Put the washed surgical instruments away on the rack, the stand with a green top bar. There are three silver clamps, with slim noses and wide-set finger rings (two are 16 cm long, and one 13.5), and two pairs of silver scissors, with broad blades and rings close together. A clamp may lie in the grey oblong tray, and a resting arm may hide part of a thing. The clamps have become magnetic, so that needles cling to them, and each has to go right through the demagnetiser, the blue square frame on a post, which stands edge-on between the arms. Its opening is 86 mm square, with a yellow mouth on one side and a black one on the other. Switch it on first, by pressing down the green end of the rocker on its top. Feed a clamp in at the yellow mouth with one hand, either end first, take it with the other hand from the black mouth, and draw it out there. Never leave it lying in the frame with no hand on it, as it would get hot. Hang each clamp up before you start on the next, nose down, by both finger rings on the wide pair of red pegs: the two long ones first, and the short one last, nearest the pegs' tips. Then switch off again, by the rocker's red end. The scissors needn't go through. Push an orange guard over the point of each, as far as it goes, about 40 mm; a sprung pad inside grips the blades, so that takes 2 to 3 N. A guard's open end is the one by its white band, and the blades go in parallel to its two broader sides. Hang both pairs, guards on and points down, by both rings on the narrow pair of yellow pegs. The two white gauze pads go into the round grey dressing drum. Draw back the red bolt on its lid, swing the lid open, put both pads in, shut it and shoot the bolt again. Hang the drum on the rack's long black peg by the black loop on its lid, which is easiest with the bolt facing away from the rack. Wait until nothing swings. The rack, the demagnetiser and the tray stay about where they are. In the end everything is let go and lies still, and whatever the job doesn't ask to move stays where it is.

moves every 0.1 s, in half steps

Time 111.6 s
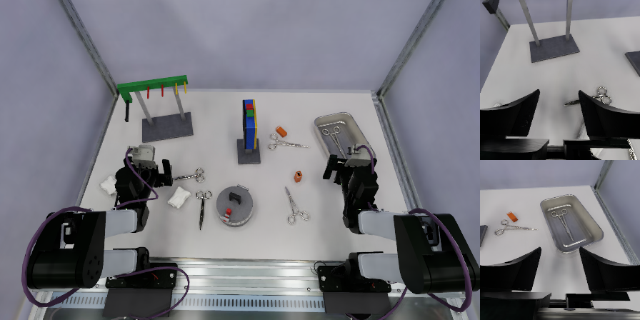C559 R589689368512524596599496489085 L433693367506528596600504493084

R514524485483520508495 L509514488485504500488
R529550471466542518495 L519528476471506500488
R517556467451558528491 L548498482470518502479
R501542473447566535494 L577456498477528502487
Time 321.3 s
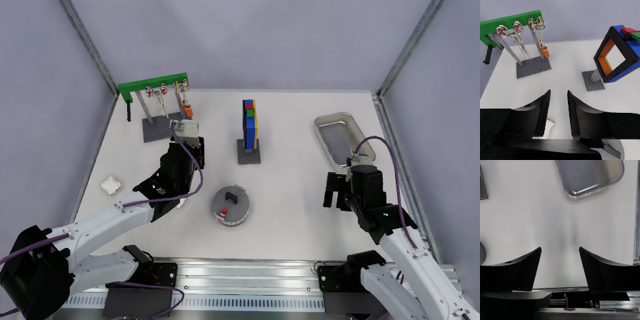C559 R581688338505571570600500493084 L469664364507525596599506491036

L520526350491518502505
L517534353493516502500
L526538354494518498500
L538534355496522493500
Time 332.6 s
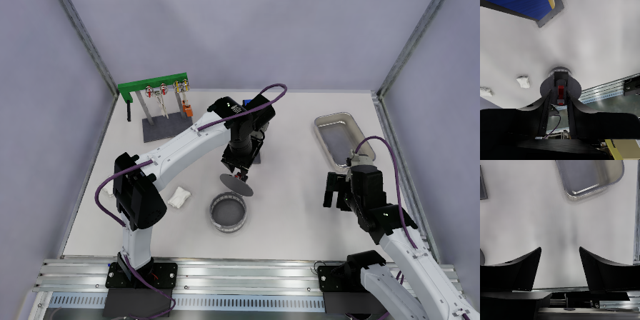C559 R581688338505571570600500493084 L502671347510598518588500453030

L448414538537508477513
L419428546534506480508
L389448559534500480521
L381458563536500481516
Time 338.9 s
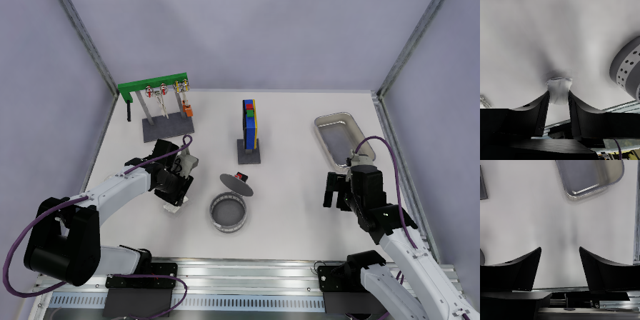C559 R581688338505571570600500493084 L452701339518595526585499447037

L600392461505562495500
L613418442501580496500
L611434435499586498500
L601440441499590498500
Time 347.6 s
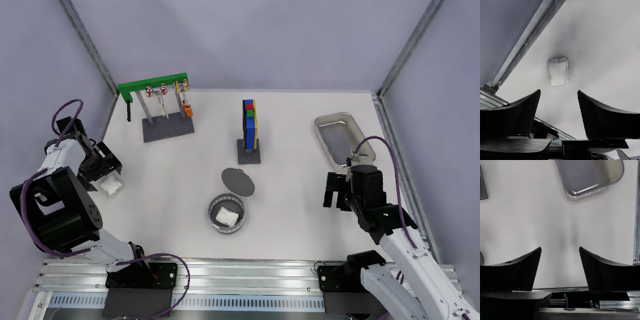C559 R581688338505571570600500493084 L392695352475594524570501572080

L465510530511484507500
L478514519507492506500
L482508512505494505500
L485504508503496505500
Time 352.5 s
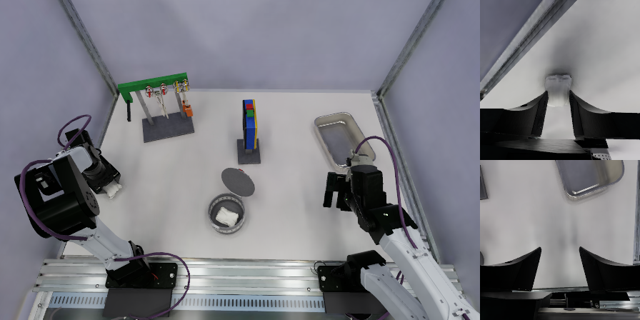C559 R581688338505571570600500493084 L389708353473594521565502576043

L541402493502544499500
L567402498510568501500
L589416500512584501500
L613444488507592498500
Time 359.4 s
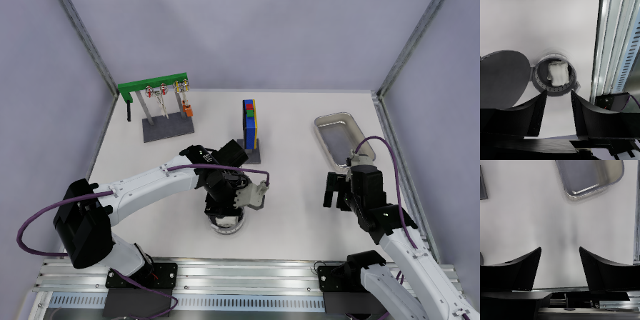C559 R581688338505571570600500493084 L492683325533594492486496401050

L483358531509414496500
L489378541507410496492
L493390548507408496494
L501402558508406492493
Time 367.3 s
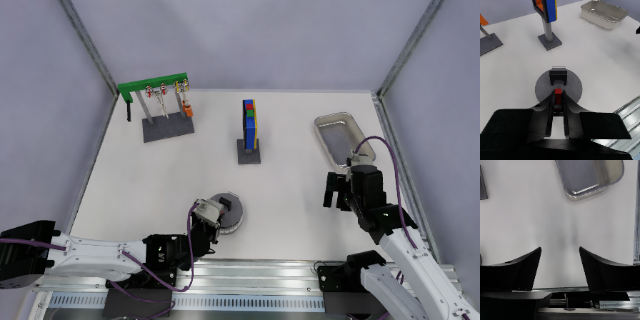C559 R581688338505571570600500493084 L489689323545528585588503452014

L506508500
L508498502
L506498502
L506498502
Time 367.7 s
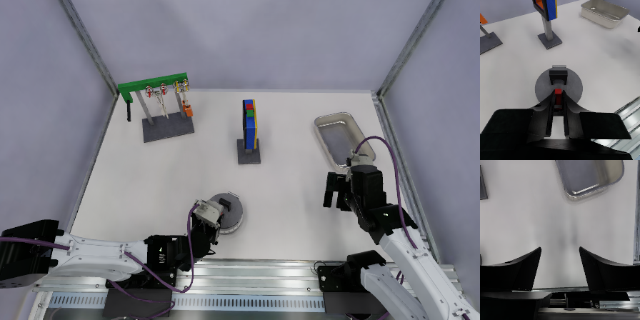C559 R581688338505571570600500493084 L489690323545528585588503452014

L506498502
L506496502
L506496502
L504496501
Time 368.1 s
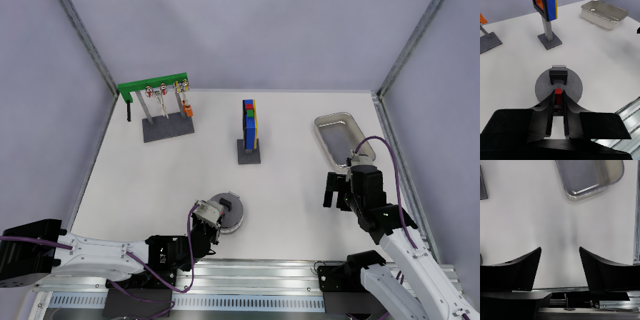C559 R581688338505571570600500493084 L489690323545527585588502453014

L502496501
L502496501
hold
hold
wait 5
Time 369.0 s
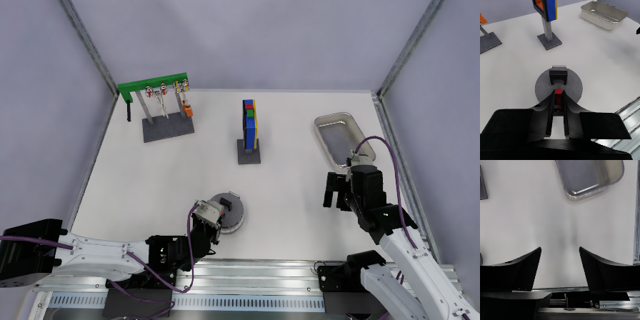C559 R581688338505571570600500493084 L490690323545527585588502453014

L502498501500500500514
L502498501500500500513
L500498500500500500511
hold
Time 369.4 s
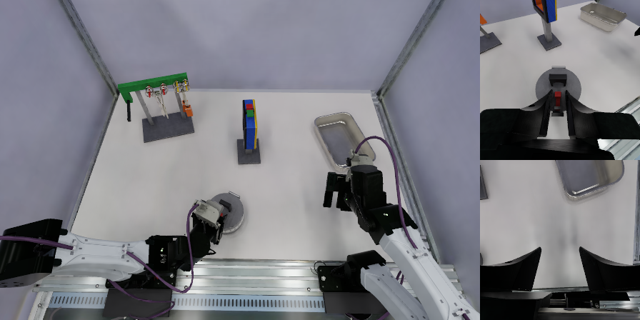C559 R581688338505571570600500493084 L490689323546526585588501453026

hold
hold
L488530484483506518500
L477556471466512534500
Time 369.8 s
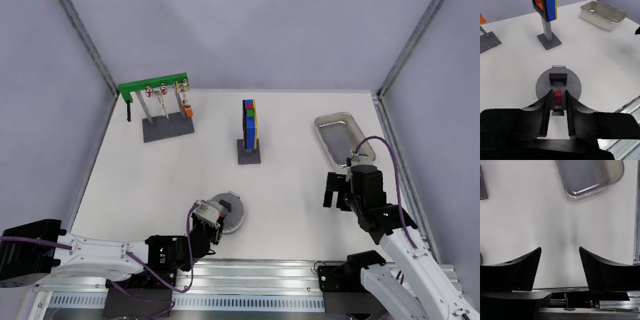C559 R581688338505571570600500493084 L489691322546529584587502451026

L480542476455508537500
L487518486449502534500
L488506497457498530500
L492500500463496521500
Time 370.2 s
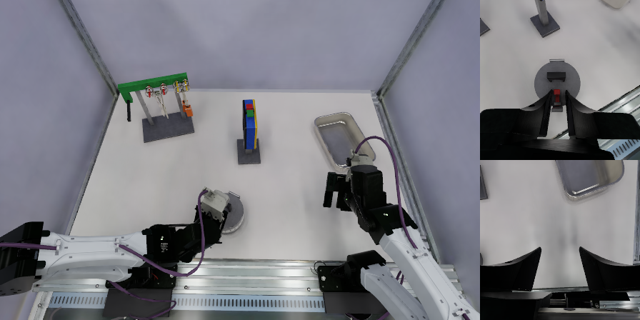C559 R581688338505571570600500493084 L490690322543548576587501450026

L493500502473496515500
L498496508481496509500
L500494506488496507500
L501496504493498504500
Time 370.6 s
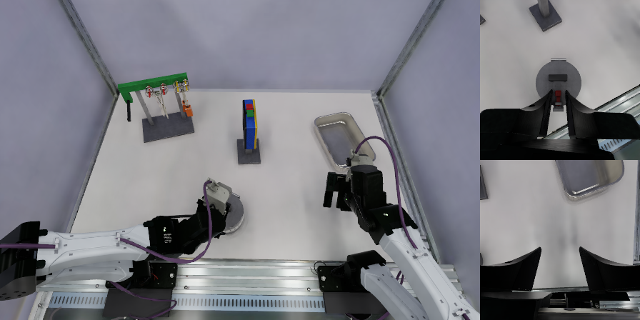C559 R581688338505571570600500493084 L490689323539556573588501452026

L500498500495498503500
hold
L499498502496498501494
L499496502498498501494
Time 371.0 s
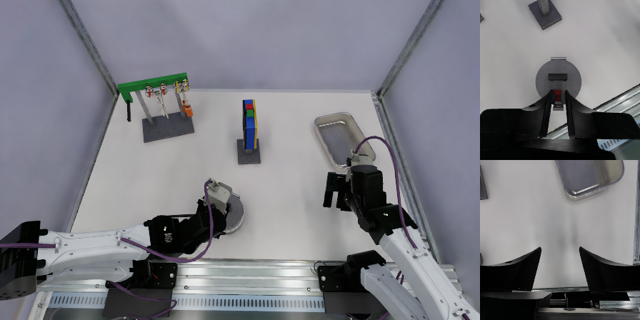C559 R581688338505571570600500493084 L489689322539558572588501452023

L501496504498498501488
L501496502498498499489
L499500502500500500490
L500500500500500500493
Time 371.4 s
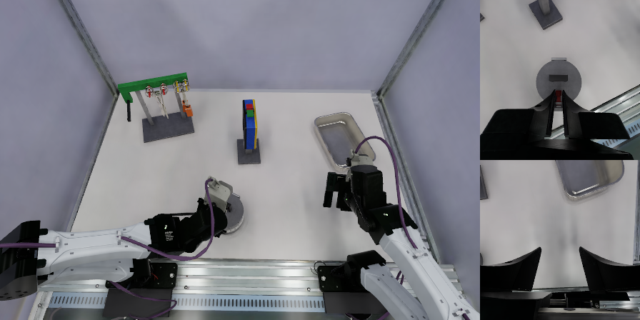C559 R581688338505571570600500493084 L489689323538558572588501453013

L500500500500500500495
L500500500500500500495
L496504499500498500504
L492510498501496498500
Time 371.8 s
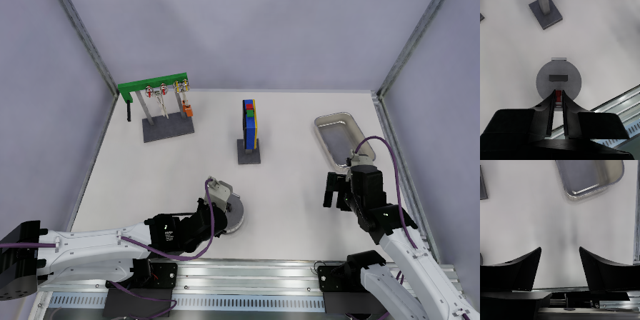C559 R581688338505571570600500493084 L489689323538558572588501453012

L485514488499496502500
L475518479
L474514472501498502500
L480512468501502502500
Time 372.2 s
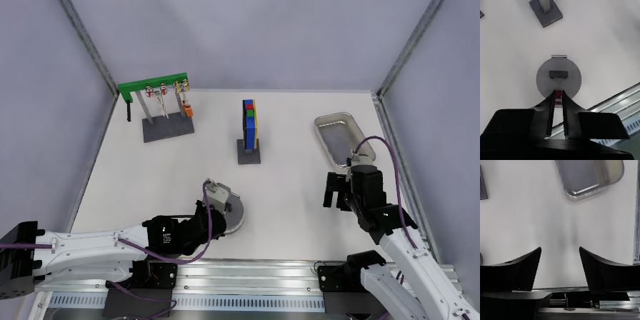C559 R581688338505571570600500493084 L488689320538559571588500453012

L484514477
L487514488
L486514498
L486514498
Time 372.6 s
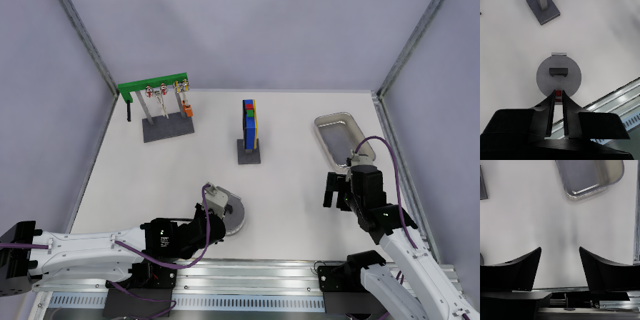C559 R581688338505571570600500493084 L489689318539559571587500451013

L486514498
L486514498
L486514498501496502528
L488512499501498502528
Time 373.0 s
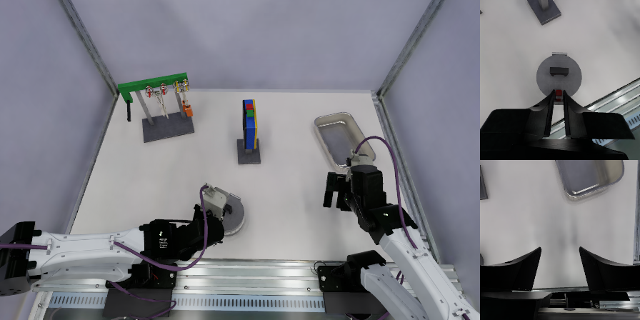C559 R581688338505571570600500493084 L488689318539558572588499453027

L490510499501498504524
L496502501
hold
hold
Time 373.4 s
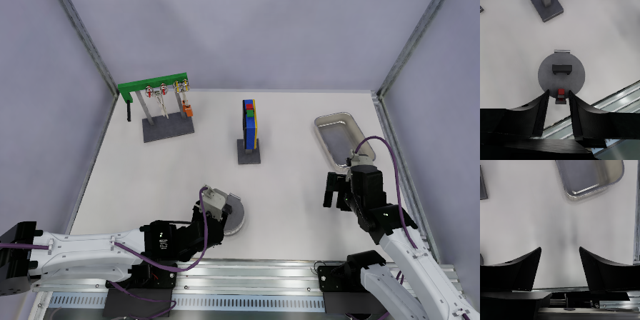C559 R581688338505571570600500493084 L487691318538558572588501453040

hold
L512494503495506503507
L519492505491512504507
L528488520489510503516
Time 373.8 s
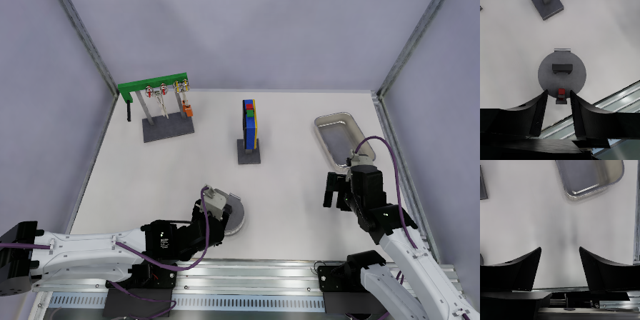C559 R581688338505571570600500493084 L486691318537560571588502453048

L534480534489506501512
L535476539492504500509
L533474538494502498500
L531476523497504495500
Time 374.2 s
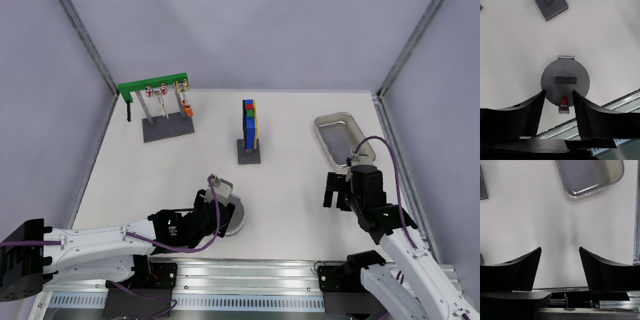C559 R581688338505571570600500493084 L487691324532565569589504455058

L527476514498506493500
L526480505500506492500
L524480504500506492500
L523480506500506492500
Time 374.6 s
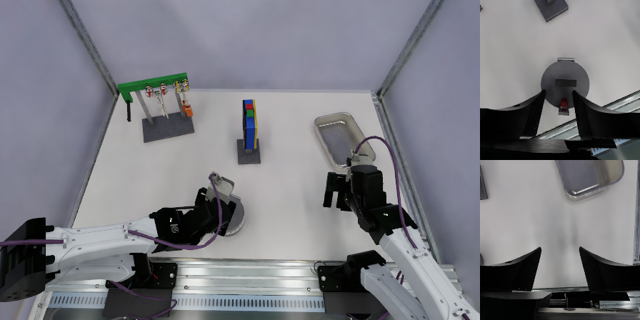C559 R581688338505571570600500493084 L488691324532565569589504454058

L523480506500506492500
L523480506500504492500
L519484505500504492500
L512492503
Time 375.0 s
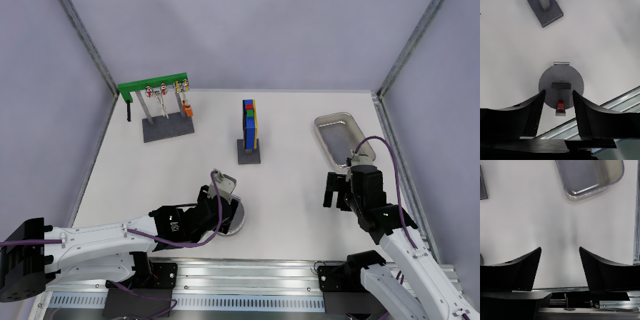C559 R581688338505571570600500493084 L491688325536564568588501452058

hold
hold
hold
hold
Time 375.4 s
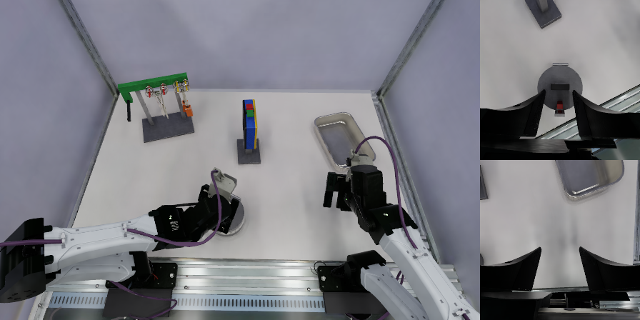C559 R581688338505571570600500493084 L491688325537564568588500452058

hold
L513500506500502500500
L530496512501506498500
L528498520501506498494
L522494527501502498494
L513490522503500497495
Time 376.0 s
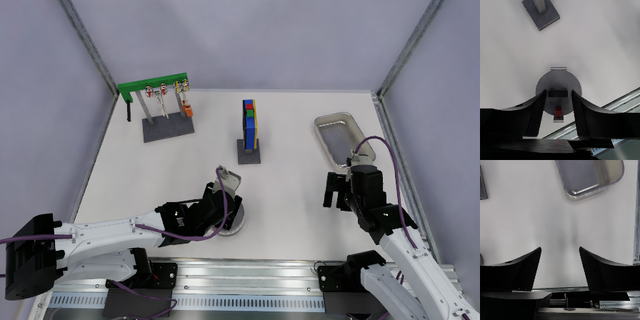C559 R581688338505571570600500493084 L493689328537564567587501451053

L509490513
L509492505
L506494502
L506494502501502498460
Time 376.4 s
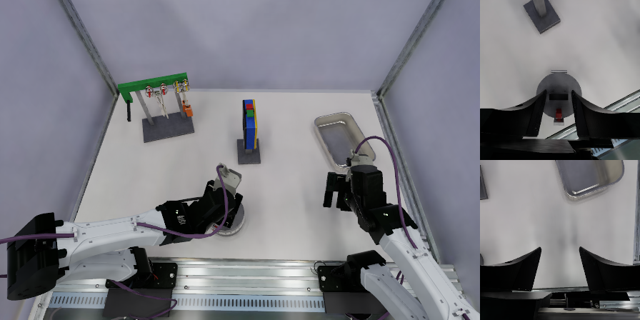C559 R581688338505571570600500493084 L494689329538564567587500451048

L504496501501502498460
L504496501500502500460
L504496501501500498465
L504496501501500498465
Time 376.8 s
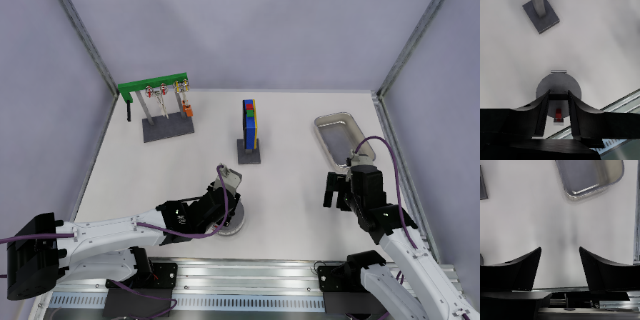C559 R581688338505571570600500493084 L494689329538564567587500450036

L502496501501500498465
L489488495496500507490
L475482487492500514490
L478450496495500509490
L483422508500498500490
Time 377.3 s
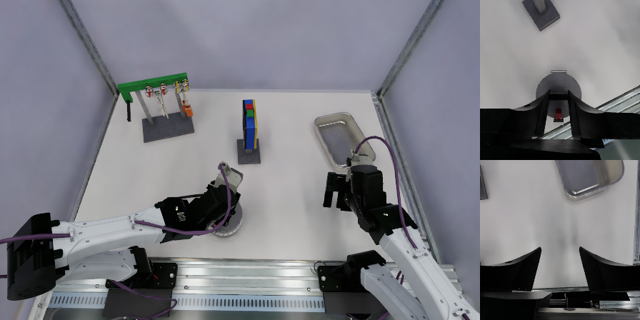C559 R581688338505571570600500493084 L493686328536568565586503450036

L463422527504492493490
L443436540505488491490
L413462553504482495490
L398480555502480501490
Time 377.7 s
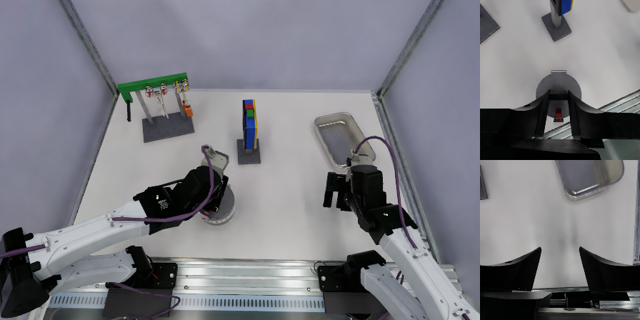C559 R581688338505571570600500493084 L484676336533565569591499458036

L395488558502478501490
L397492559502478501490
L396496561502478501490
L396500563501478502490
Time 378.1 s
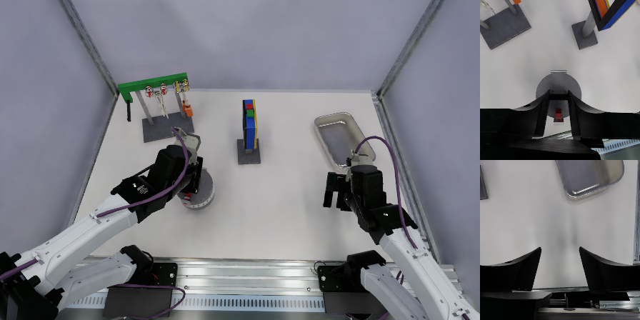C559 R581688338505571570600500493084 L467674347520564574597499474036

L396498563502478501490
L399492568504478499490
L401488572506476500490
L404478579511476499490
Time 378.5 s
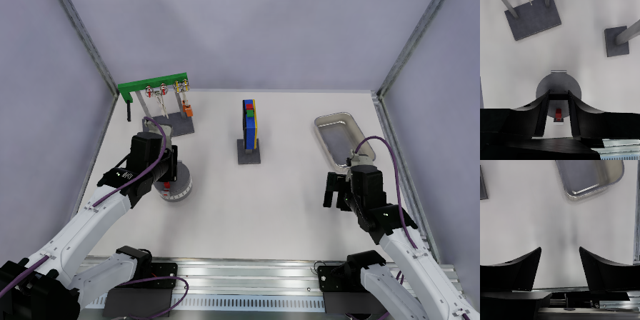C559 R581688338505571570600500493084 L447677355505568573600501492036

L402466585513474499490
L400458591517472498490
L395460589516470500490
L391464586515470500490
